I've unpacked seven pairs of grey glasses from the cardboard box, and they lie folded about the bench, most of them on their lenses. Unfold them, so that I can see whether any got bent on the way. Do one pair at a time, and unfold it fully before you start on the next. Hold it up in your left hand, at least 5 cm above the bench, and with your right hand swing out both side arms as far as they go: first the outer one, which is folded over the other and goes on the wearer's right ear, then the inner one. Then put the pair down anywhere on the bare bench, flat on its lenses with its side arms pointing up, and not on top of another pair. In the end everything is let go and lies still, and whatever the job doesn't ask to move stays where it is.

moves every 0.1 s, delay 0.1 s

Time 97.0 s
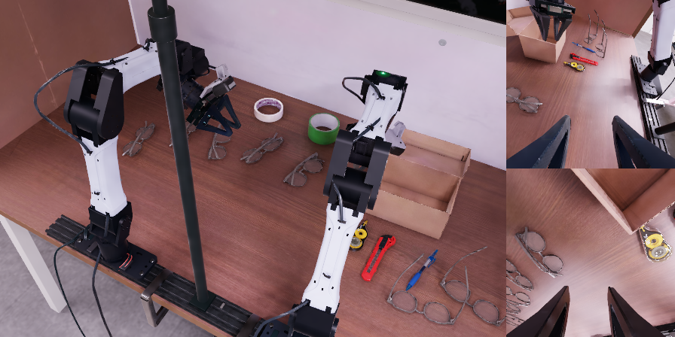C545 R567716471487598512530516406036 L496688472577545454463473411040

R496509521500486485500
R491511523499485484500
R491511525500485483500
R494509523501487484500
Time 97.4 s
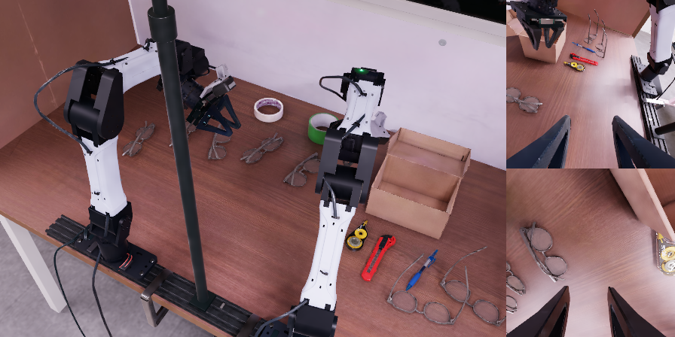C545 R560719480496599513545513412036 L496688472577545454463473411040

R489510523501487484500
R488509525502486483500
R490508524502487483500
R486510524502487483500
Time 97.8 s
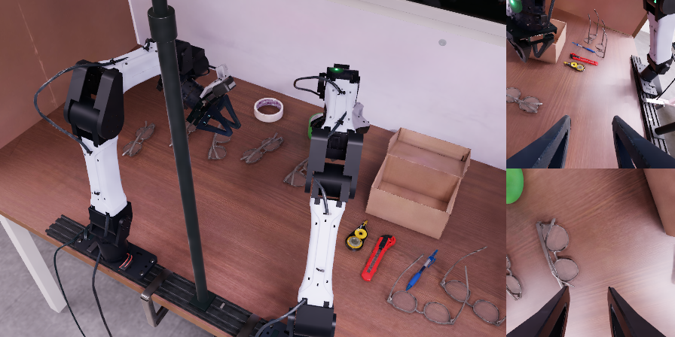C545 R552722488505599516558511420036 L496688472577545454463473411040

R485511526502487483500
R487510525503488483500
R488512522503490485500
R493512518502492486500
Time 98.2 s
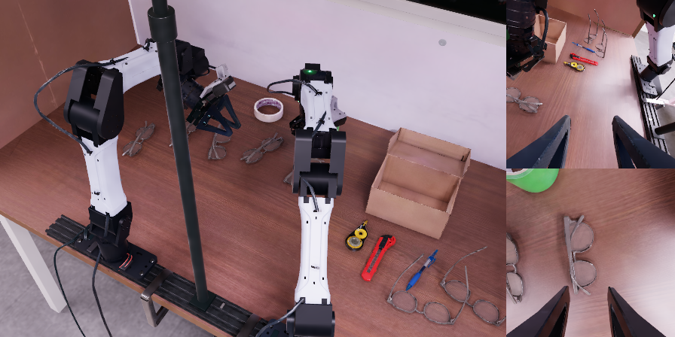C545 R543726496513597522569507428036 L496688472577545454463473411040

R498512514501494488500
R501511512501495489500
R502508511501496490500
R505504508501497491500
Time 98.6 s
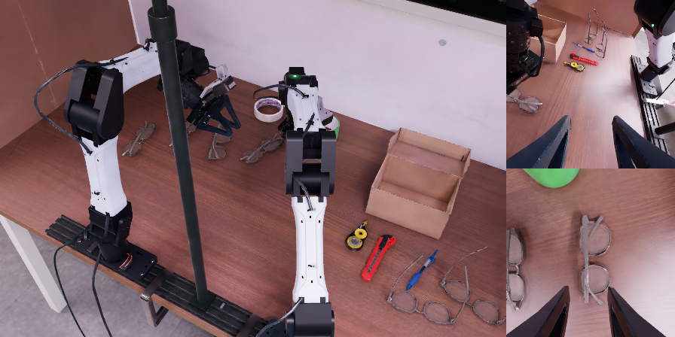C545 R539730500517596524573504432036 L496688472577545454463473411040

R508505506501498493500
R510506504501499493500
R511509502499499494500
R512513498497499494500
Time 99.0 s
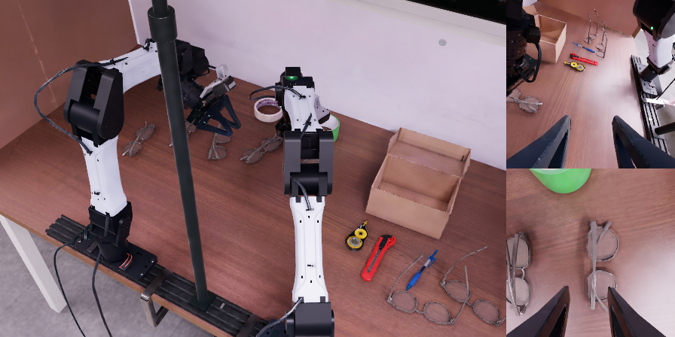C545 R539730502518595527574506433036 L496688472577545454463473411040

R512515497497499494500
R511513497497499494500
R510511496496500494500
R510508496497500494500
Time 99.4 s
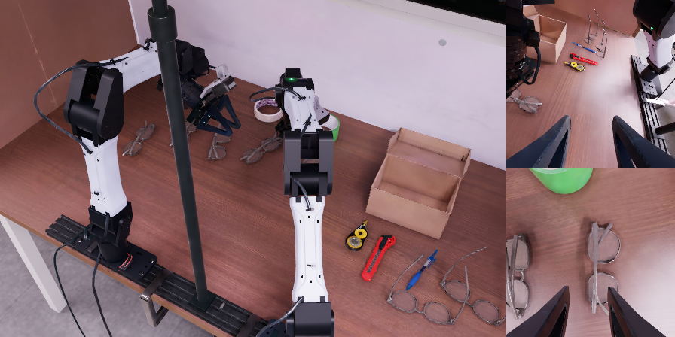C545 R539731502518594528574506433036 L496688472577545454463473411040

R510507497497500494500
R510505497498500494500
R510505497498500494500
R510505497497500495500
R510506497497500495500
R510505497498500495500
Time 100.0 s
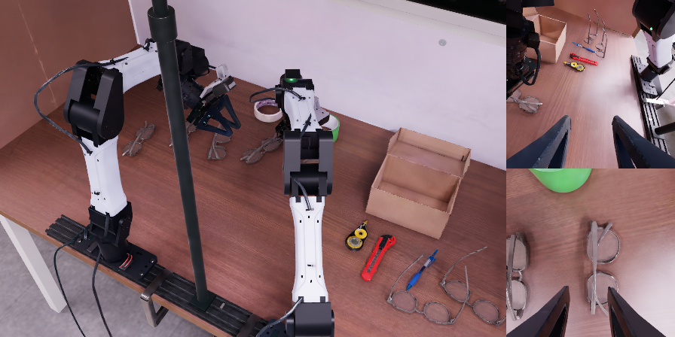C545 R539732502518595527574505433036 L496688472577545454463473411040

R510504498499500495500
R510503498499500495500
R510503497498500495500
R510503497498500495500
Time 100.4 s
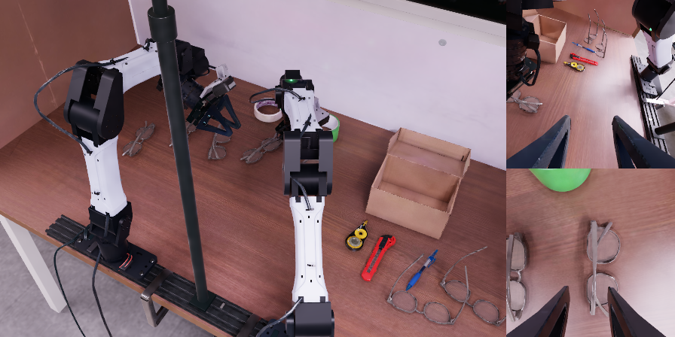C545 R539732502518595527574505433036 L496688472577545454463473411040

R510503497498500495500
R510503497498500495500
R510503497498500495500
R510503497498500495500
R510503497498500495500
R509503497498500495500
R507503497498500496500
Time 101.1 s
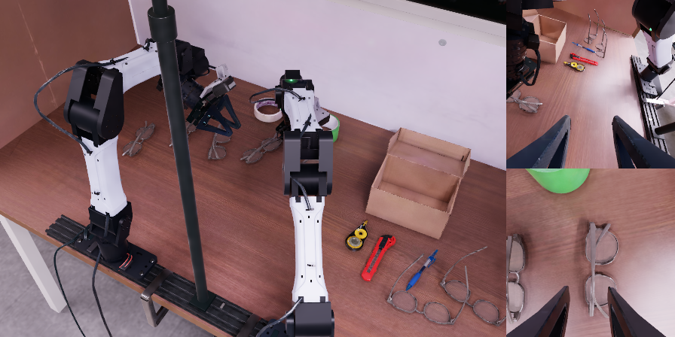C545 R540732502520594527574503433036 L496688472577545454463473411040

R505504497498500497500
R504504498
R503504498
R503504498
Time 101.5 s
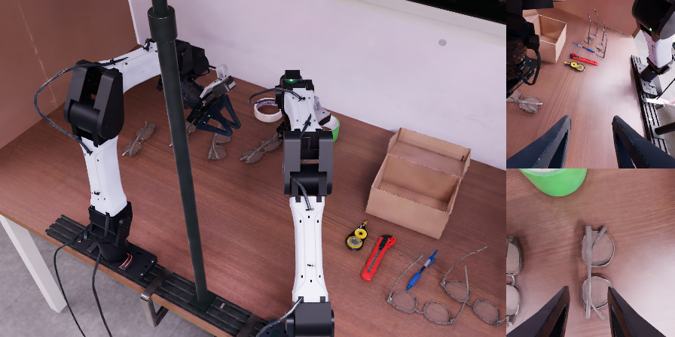C545 R540732502522594526574501433036 L496688472577545454463473411040

R503503499
R502503499
R502503499
R502503499
R502503499
R502503499
R502503499
R502503499
R502503499
R502502499
R502502499
R502502499
R507509502
R513516504500502500500
R513524507
R514528507
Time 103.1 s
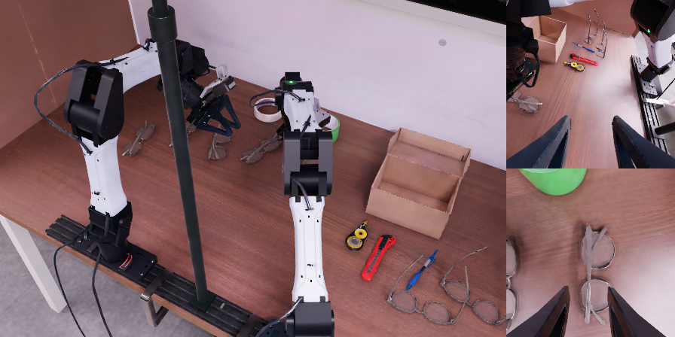C545 R541735504522594527574502433036 L496688472577545454463473411040

R513528503
R510525502498502500500
R508520501
R507517503
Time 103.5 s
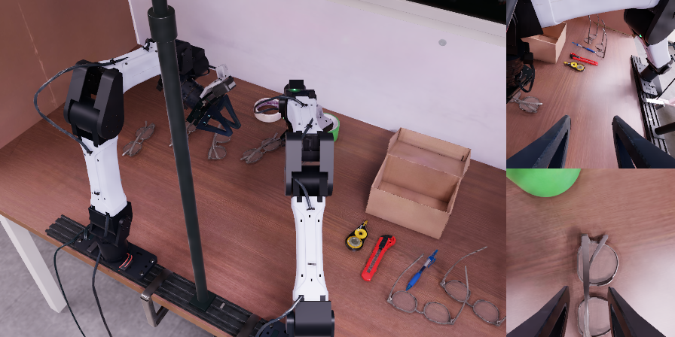C545 R543743504523594524573500432036 L496688472577545454463473411040

R508513505
R509510505
R509508504
R508507503
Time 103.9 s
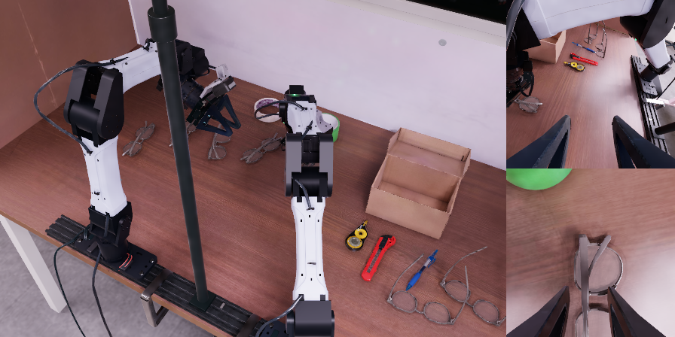C545 R544746505523594525573500432036 L496688472577545454463473411040

R502504502501500500464
R496502502500500500464
R497502501500500500489
R499502500
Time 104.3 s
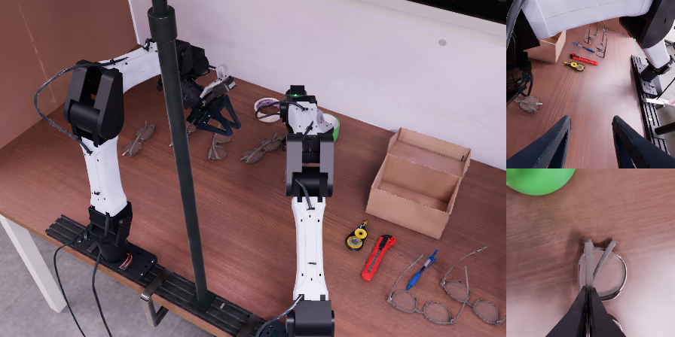C545 R545746506523594525573501432004 L496688472577545454463473411040

R499502500
R499503500
R503496502501501500497
R506489504502501500497
R503474505503501500497
R499460507505499499497 L500500500500500501500
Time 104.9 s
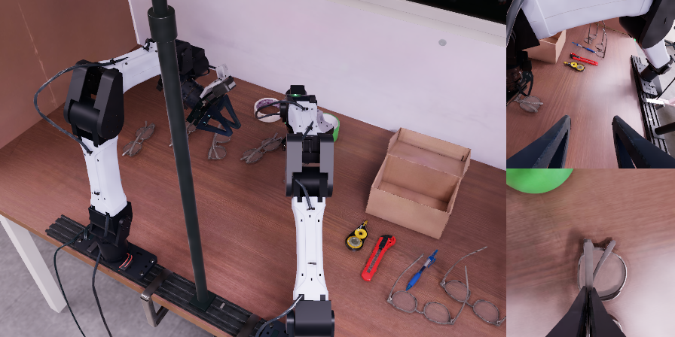C545 R545745505523594524573500432004 L496688472577545454463473411040

R497456508507498499497 L500501499
R495452502506492498497 L500501497500500504500
R492443497506486498497 L501502495499501506500
R491442498506486498497 L501502495499501506500
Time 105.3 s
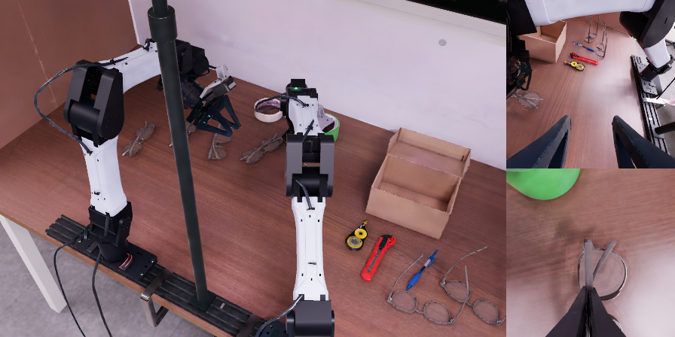C545 R545739505523594525576498435004 L495689472576546454464471411040

R490440498508482497497 L501499496500500506500
R488447498507478497497 L502497497500500506500
R487452494506474495497 L502495497500499506500
R487453493506473494497 L502493498501499506500
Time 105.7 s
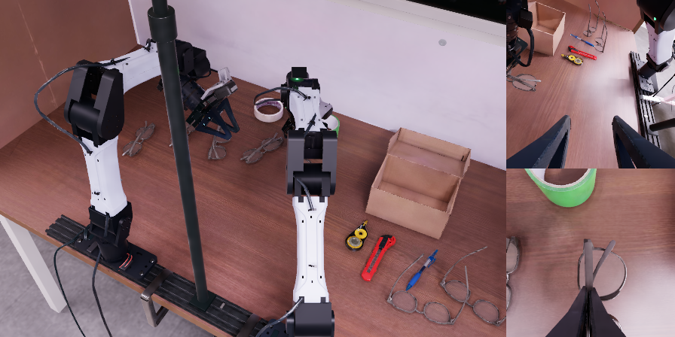C545 R544728504522592532586497449004 L495690471573550453466467412040

R488454490506472493497 L502492498502499506500
R489454489506471493497 L502491498502499506500
R490456487506471493497 L502492498502499506500
R491458485506472492497 L502492498502499506500
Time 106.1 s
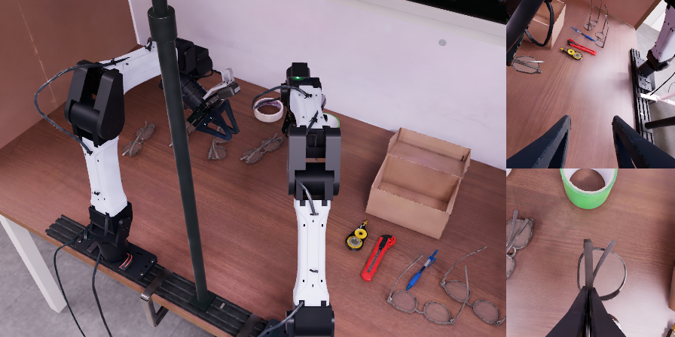C545 R542720500520590539596491473004 L495691470570554453469463412040

R494460483506473491497 L502493498501499506500
R497461481506473491497 L503493499501499506500
R497462479506473491497 L503494499501499506500
R497464477506473491497 L504496499501499506500
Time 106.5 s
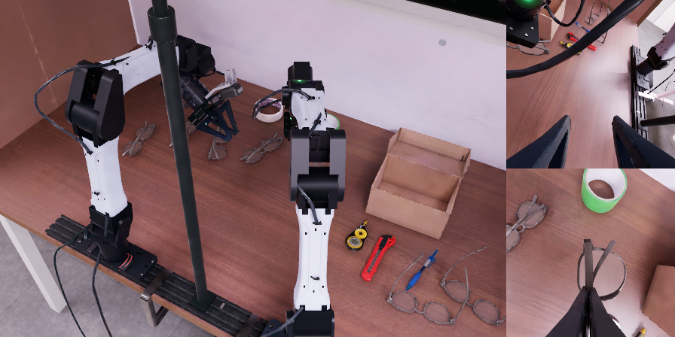C545 R541713495517587546598482498004 L495691469567557453472460412040

R497466475507473490497 L504498499500499507490
R497468474507474490497 L504498499500499507490
R496470473507474490497 L504497499500499507495
R495472473507474490497 L504498499500499507500
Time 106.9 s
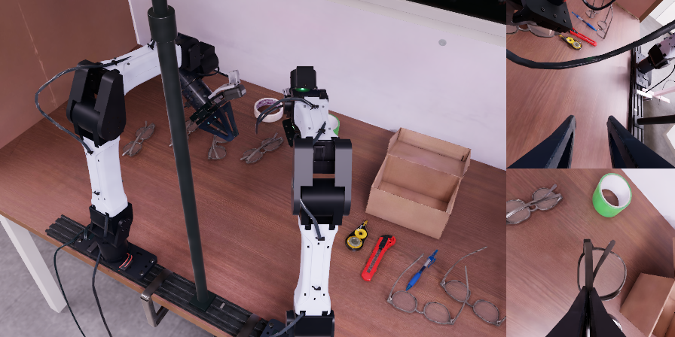C545 R540707487514583553593471521004 L495691469563561452476457413031

R493476473507474489497 L504497498500499506500
R492478473508474489497 L504498498500499506500
R487481473508473489497 L504498498500499507500
R484483473508473489497 L504498498500499507500
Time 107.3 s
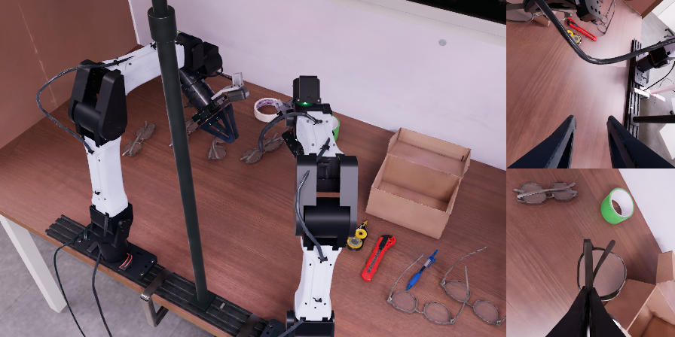C545 R538703478510579560581458541004 L496692467560564452480454414031

R481485474508473489497 L504499497500499507500
R478487475508472489497 L504499497500499507500
R476489476508472489497 L504498496500500507500
R474491477508472489497 L504498496500500506500
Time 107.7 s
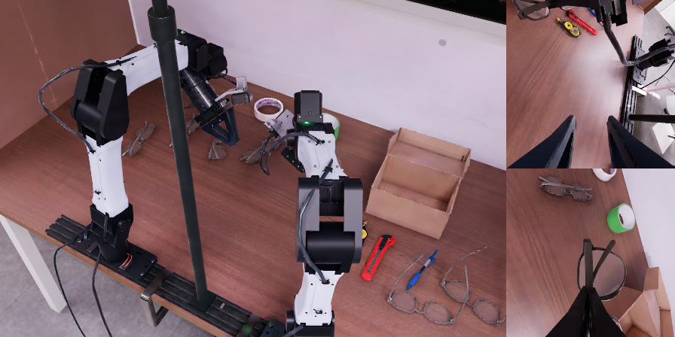C545 R535702470504575566563447556004 L496693466555567450484450415031

R472492478508472489497 L504498496501500506500
R472493479509473489497 L503498496501500506500
R471494479509473489497 L503499496501500507500
R471496479509473489497 L503499496500500507500
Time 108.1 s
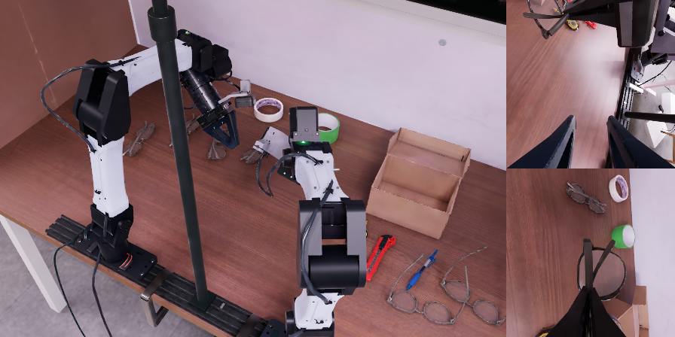C545 R529703464498571570544438565004 L496694464551569449486448416031

R471497479510473489497 L504499495500500507500
R471497479510473490497 L504499495501500507500
R470498479510473490497 L504499495501500507500
R470498479510473490497 L503499495501499507500
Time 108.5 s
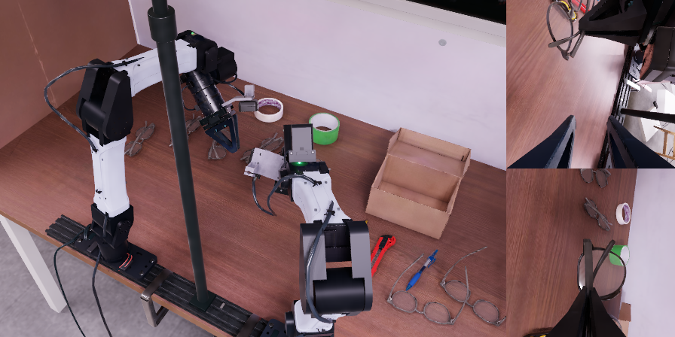C545 R522704457488566574517428567004 L496695462545572447490445417031

R470499479511474489497 L503500494501499506500
R470500478511474489497 L503500493501500506500
R472501479511475489497 L503502491499500507500
R475501480511477490497 L503504490499500507500
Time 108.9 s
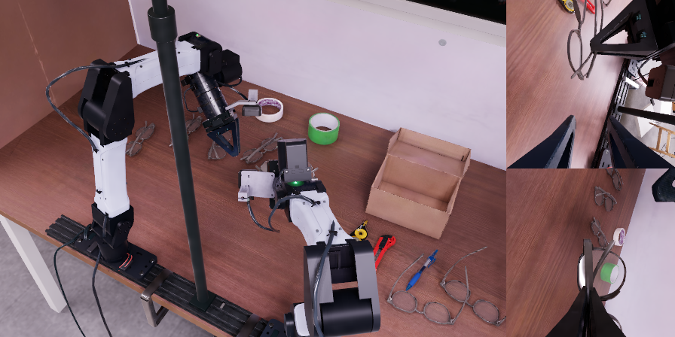C545 R515707451479562576492422562004 L497696459541574446494443418031

R480500485509482492497 L503504493499499506500
R482501487507485494497 L503505492500499505500
R485502489505487496497 L503507492500500504500
R486502490505488497497 L502508490500500504500
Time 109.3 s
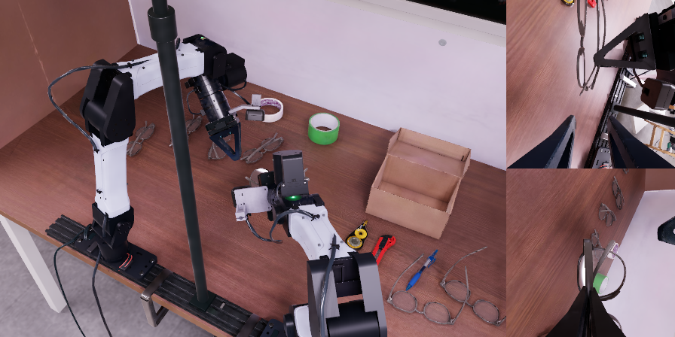C545 R511709447474560576477420556004 L498698457538575445497442419031

R487501491505489497497 L502507491
R487499492504490498497 L501504492
R489497493504492500497 L502503494
R490495495504494502497 L504503496502500499500
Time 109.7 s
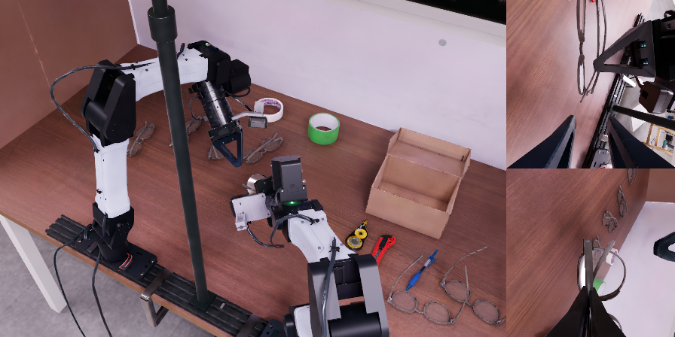C545 R510711446472560575470421553004 L498700455536575444498441420031

R491495495503495502497 L504503497503500499500
R491494495503495503497 L502501496
R491494495502496503497 L501498496
R492494495502496503497 L500496497
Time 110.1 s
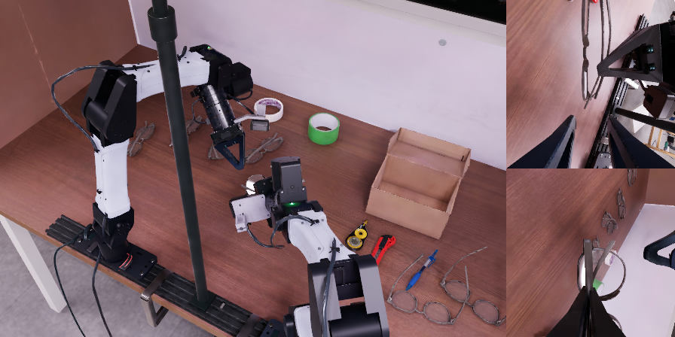C545 R509711446472560575469420552004 L499702455537575445498441419031

R492494495502496503497 L500496497
R492494496502496503497 L500496497
R492494496502496503497 L500496497
R492494496502496503497 L500496497
R492494496502496503497 L500496497
R493494496502496503497 L500496498
R494495496502497502497 L499496499
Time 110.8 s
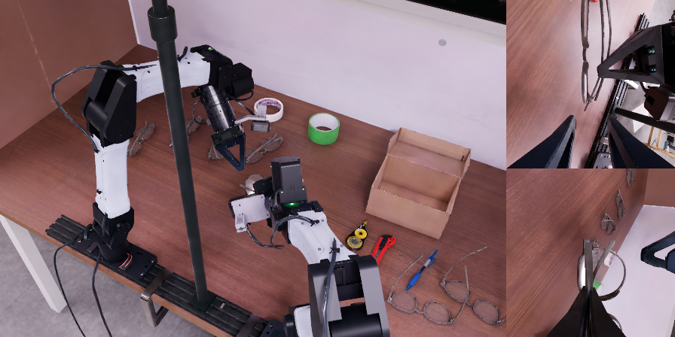C545 R509710446470559575469420551004 L500702454536575445498442419031

R495498497501498501497 L499497499
R496500497
R498500498
R499500498
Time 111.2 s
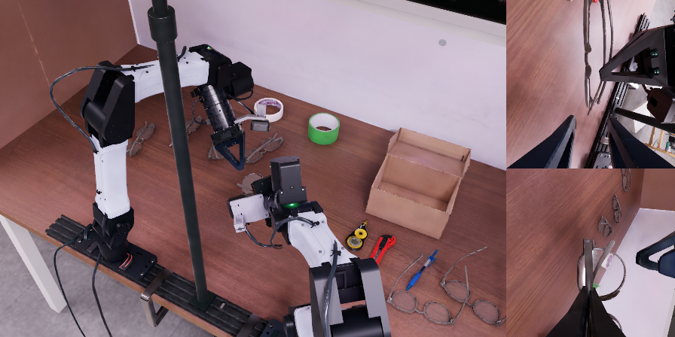C545 R508709445469558575469419550004 L499701454536576446498442418031

R499500498
R499500498
R499500498
R499500498
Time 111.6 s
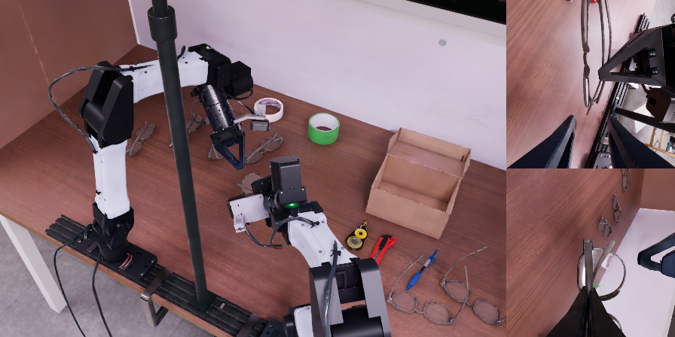C545 R508709445469558575469419550004 L499701454537576446498443418031

R499501498
R499501499
hold
hold
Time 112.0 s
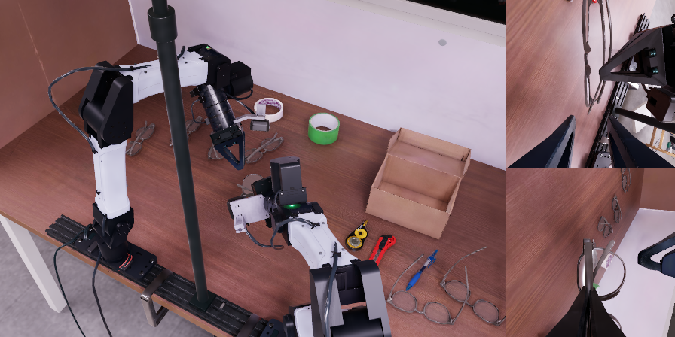C545 R508709445469558575469419550004 L499701454537576446498443418031

hold
R500500500 L505503497499500498500
R501500500 L509506494497499497500
L511510491496499498500
L511510489495499498500
R502500500 L510510489496499498500
